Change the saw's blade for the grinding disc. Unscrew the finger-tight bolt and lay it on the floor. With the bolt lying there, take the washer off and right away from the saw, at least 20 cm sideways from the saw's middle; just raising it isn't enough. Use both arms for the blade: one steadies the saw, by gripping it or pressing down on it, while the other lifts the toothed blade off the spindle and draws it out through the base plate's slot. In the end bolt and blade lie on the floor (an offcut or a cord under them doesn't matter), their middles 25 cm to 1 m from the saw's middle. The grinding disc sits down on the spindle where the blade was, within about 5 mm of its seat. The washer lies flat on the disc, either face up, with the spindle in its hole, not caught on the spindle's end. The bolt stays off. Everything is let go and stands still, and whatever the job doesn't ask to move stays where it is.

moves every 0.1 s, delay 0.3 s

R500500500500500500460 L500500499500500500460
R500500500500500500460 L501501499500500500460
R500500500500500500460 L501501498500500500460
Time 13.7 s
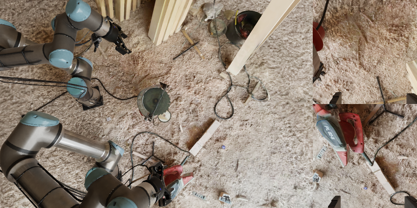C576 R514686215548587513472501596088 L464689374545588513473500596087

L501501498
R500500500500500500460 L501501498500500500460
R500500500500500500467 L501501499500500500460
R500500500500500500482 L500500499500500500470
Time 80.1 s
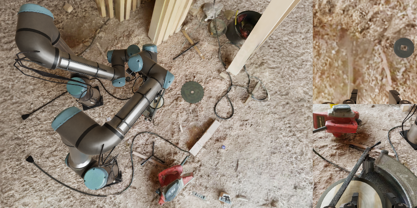C576 R492738309501570429400501500041 L467783375500600500426500567046

hold
R499500500
R499501499
R500502499500499500490
R500503499
R500504498
R500502498
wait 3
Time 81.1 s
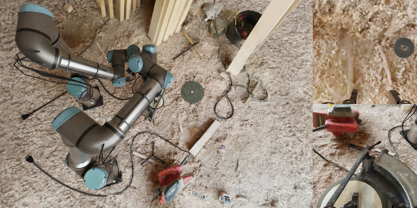C576 R491739309501570429400500499041 L467783375500600500426500567046

hold
R500500500500499500514
R500500500500499500507
R500500500500499500507
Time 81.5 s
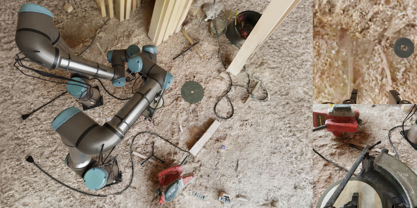C576 R491739308501570429400500499041 L467783375500600500426500567046

R500500500500499500507
hold
hold
hold
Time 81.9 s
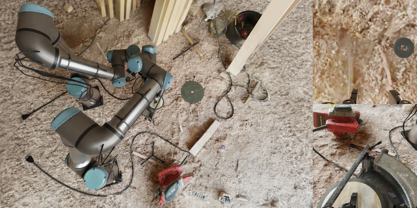C576 R491739308502570429400500498047 L467783375500600500426500567046

hold
R500476500
R500452500
R500453500
R500461501
R500476500
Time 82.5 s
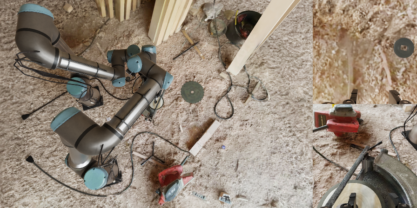C576 R491738308502570429400500498048 L467783375500600500426500567046

R500487500
R500493500
R500496501
R500498501
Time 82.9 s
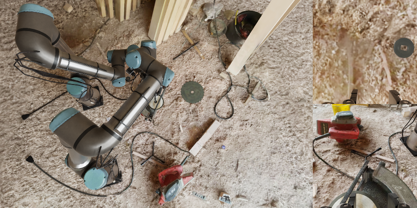C576 R491728308502570429400500498048 L467783375500600500426500567046

hold
hold
hold
hold
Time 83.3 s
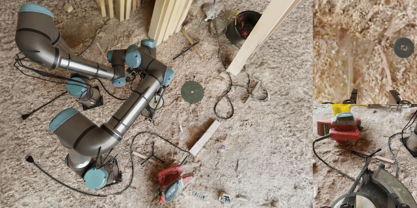C576 R491727308502570429400500498048 L467783375500600500426500567046

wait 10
R505499496500502500500
R519497486500506500500
R540494470500511500500
R564490449500518500500
R586486425501525500500
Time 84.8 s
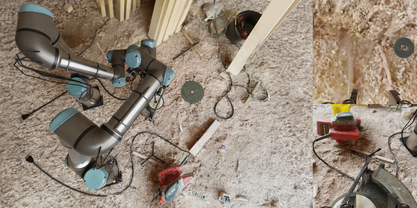C576 R491727308502570429400500498048 L467783375500600500426500567046

R601483399500532500500
R582486414500526500500
R585484395500530499500
R560488421500522499500
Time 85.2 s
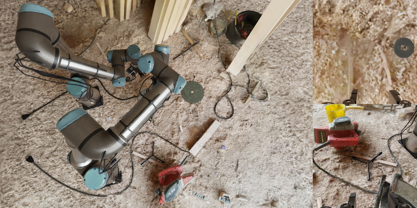C576 R505725298492570429401500511048 L467783375500600500426500567046

R566486397500527499500
R568483373500532499500
R554485393500527500500
R553483372500531500500
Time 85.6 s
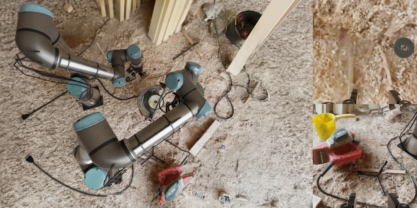C576 R525722275476570433406500534048 L467783375500600500426500567046

R536487404500523500500
R533486386500526500500
R527485373500529499500
R520488396500523499500
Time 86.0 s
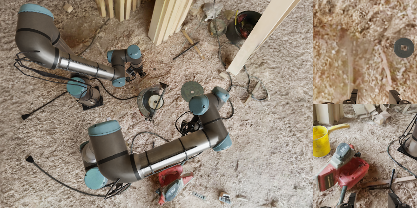C576 R539718248461570440417501555048 L467783375500600500426500567046

R514487388500525499500
R508486393500524499500
R503486400500522499500
R500488419500518500500
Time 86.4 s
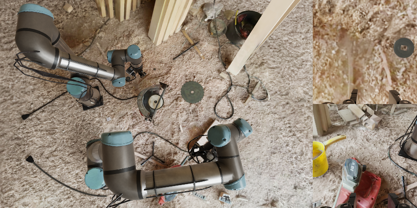C576 R546716221449570450430500572048 L467783375500600500426500567046

R498491444500512500500
R498494467500507500500
R499497482500504500500
R500498491
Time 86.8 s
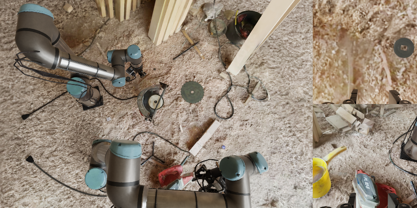C576 R548713198441570460444501583048 L467783375500600500426500567046

R500499496
R501499498
hold
hold
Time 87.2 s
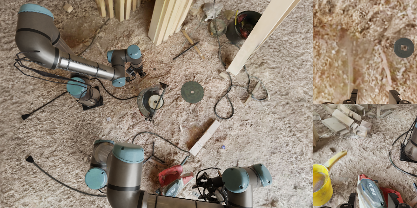C576 R547712192439570463448501585048 L467783375500600500426500567046

hold
L486504496
L454515489
L422525483
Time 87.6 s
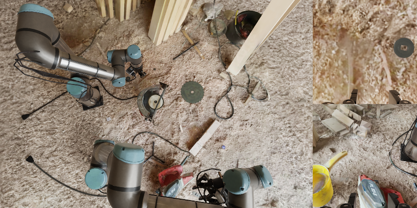C576 R547712191439570463448501586048 L467783375500600500426500567046

L413529482
L430524486
L453516491
L474509495
L487505498
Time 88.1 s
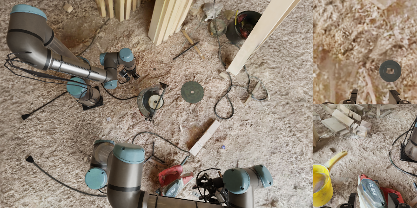C576 R548712192439570463448501586048 L453788371500600500426500567046

L494502499
L497501499
hold
hold
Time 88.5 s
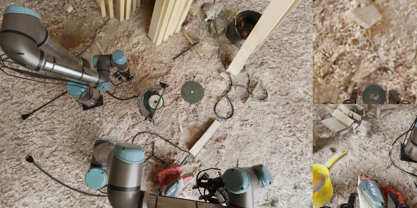C576 R548712192439570463448501586048 L444791370500600500426500567046

hold
hold
hold
L501501500
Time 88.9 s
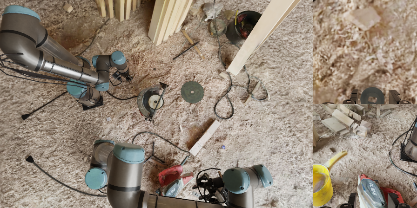C576 R548712192439570463448501586048 L444791370500600500426500567046

L501502500
L501503500
L501504500
L500504500
L500504500
L499505500
L499504500
L499503500
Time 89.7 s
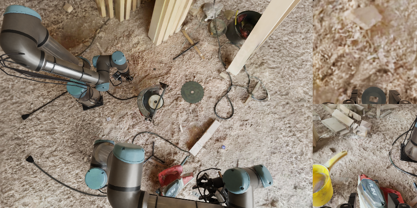C576 R547712192439570463448501586048 L444792370500600500426500567046

L499502500
L499502500
hold
L499501500500501500492
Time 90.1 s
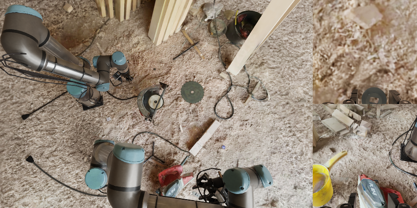C576 R547712192439570463448501586048 L444792370500600500426500567046

L499500500500501500492
L499500500500501500479
L500500500500500500479
L500499500500500500483
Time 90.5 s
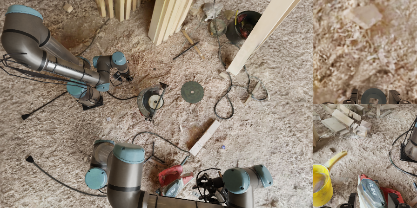C576 R547712192439570463448501586048 L444793370500600500426500567046

L500499500500500500487
L500499500500500500489
L500499500500500500489
L501500500500500500489
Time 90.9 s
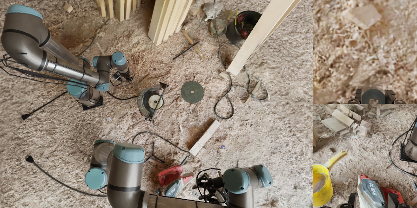C576 R547712192439570463448501586048 L444793370500600500426500568036

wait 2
L505497499
L517488496500504500490
L534473490500509500490
L553454482500516500490
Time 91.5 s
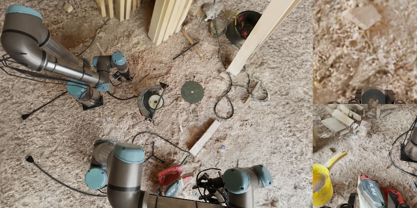C576 R547712192439570463448501586048 L444793370500600500426500568035

L568432472500522500490
L577411463500526500490
L561425468500521500490
L559412462500524500490
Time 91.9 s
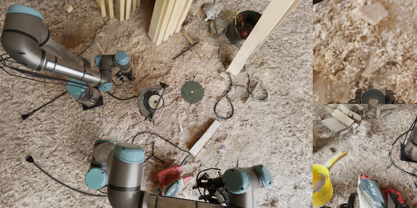C576 R547712192439570463448501586048 L451787368500600500431500572035

L553401457500525500490
L548387451500528500490
L535407460500522500490
L527405460500522499490
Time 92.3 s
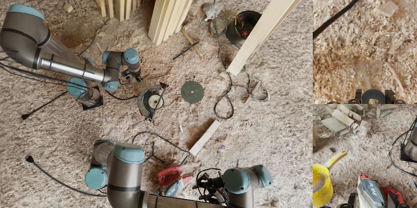C576 R547712192439570463448501586048 L467768360499600500446500584035

L517410463500521499490
L511416467500519500490
L506431473500516500490
L503452482500511500490
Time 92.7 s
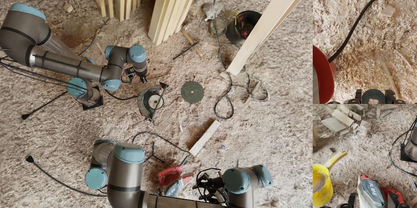C576 R547712192439570463448501586048 L478744349500600500464500593035

L501471489500506500490
L500485494500503500490
L500493497
L500496499
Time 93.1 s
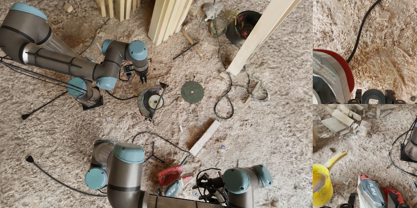C576 R547712192439570463448501586048 L480727342500600500477500597035

hold
hold
hold
L509501488500505500490
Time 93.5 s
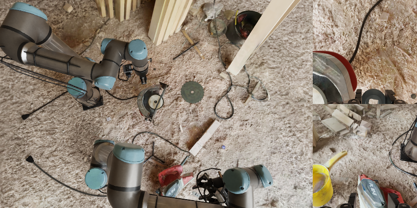C576 R547712192439570463448501586048 L480725341500600500479500598035

L531502456500519500490
L555506411500535500490
L572512366500550500490
L561511382500543500490
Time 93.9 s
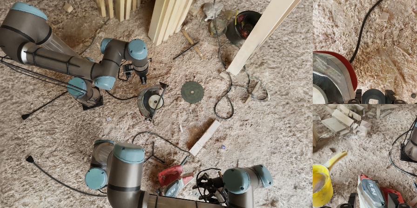C576 R547712192439570463448501586048 L480724341500600500480500598035

L555516370500545500490
L536513405500532500490
L527513417500527500490
L516510445500518500490
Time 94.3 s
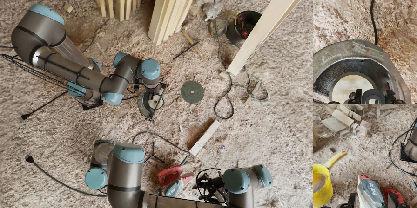C576 R547712192439570463448501586048 L495725317500600500513500599035

L510507465500511500490
L505505480500506500490
L503503490500503500490
L502502495
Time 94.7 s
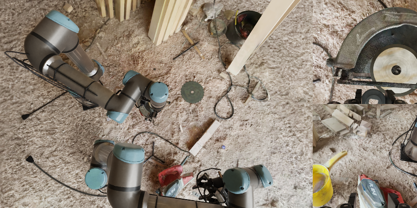C576 R547712192439570463448501586048 L502728296500600500536500593035

L501502498
L501502499
hold
hold
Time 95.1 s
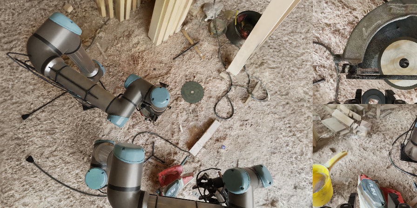C576 R547712192439570463448501586048 L503729292500600500540500592035

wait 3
L490496513
L467489539
L445483563
L438482569
L449487555
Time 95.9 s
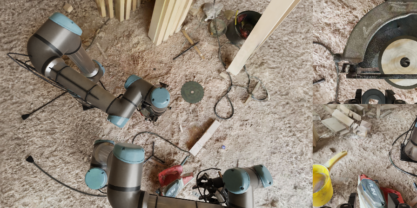C576 R547712192439570463448501586048 L503729293500600500540500592035

L465492537
L480496520
L490498510
L495498505
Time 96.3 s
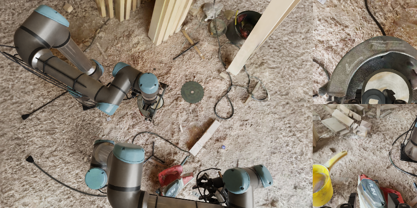C576 R547712192439570463448501586048 L490725307500600500540500592035

L498499502
hold
hold
L502500499
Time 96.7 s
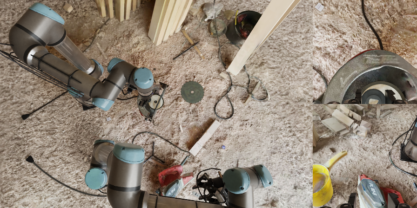C576 R547712192439570463448501586048 L486725311500600500540500592035

L502500499
L502500499
L502500499
hold
L513514500
L534540504
L544554508
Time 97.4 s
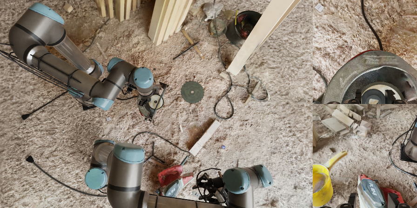C576 R547712192439570463448501586048 L486725311500600500540500592035

L538549508
L526536507
L514522505
L506511503
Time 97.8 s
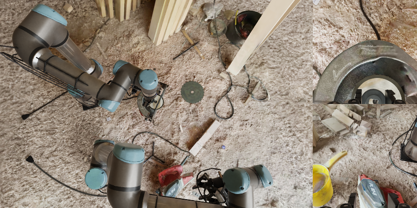C576 R547712192439570463448501586048 L493731311500600500540500592035

L502505501
hold
L497498499
L496496499
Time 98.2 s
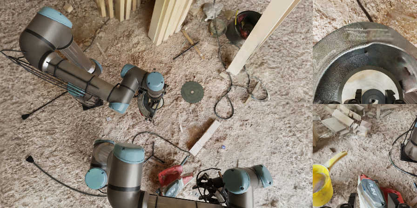C576 R547712192439570463448501586048 L498739313500600500540500592035

L496495499
L496495499
L497496499
L498497499
L500499500
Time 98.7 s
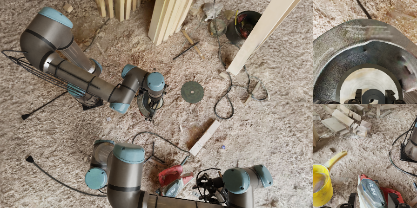C576 R547712192439570463448501586048 L498739313500600500540500592035

hold
hold
hold
hold
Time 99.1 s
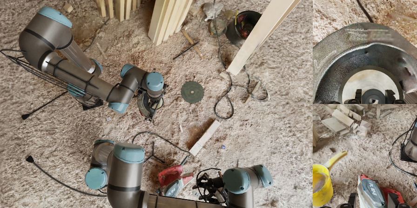C576 R547712192439570463448501586048 L498738313500600500540500592035

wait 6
L500500499
L500501499
L501502499
L501502499
L500503500
L499504500
L499504500
L498504500
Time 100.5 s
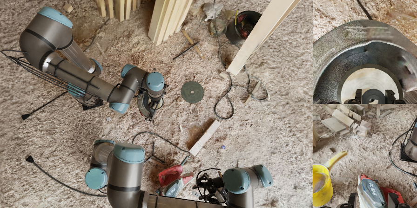C576 R547712192439570463448501586048 L498739313500600500540500592035

L498503500
L498503500
L498502500
L498502500
